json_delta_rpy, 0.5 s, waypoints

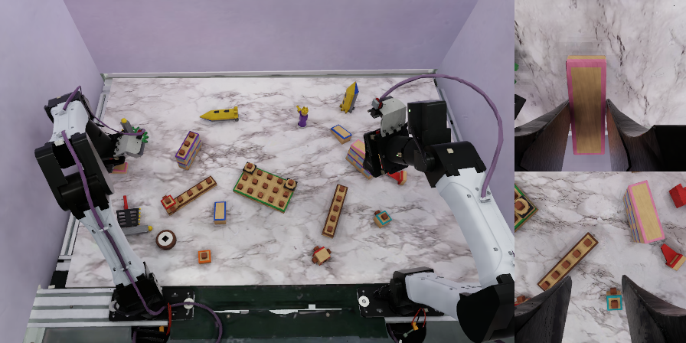R 286 -234 207, 61 30 -74, 42 -91 -2, 48. L 378 459 39, -1 -27 -96, -100 2 0, 31. Camera -166 52 944, 50 -1 -87, -1 -100 0

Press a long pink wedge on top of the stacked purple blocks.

{"right": {"position": {"x": -0.1, "y": 0.2, "z": -0.1}, "rotation": {"roll": 0.1, "pitch": 0.0, "yaw": 0.0}, "grip": 0.57}, "left": {"position": {"x": 13.6, "y": -56.2, "z": 62.2}, "rotation": {"roll": 4.2, "pitch": 1.6, "yaw": 18.7}, "grip": 0.00}}
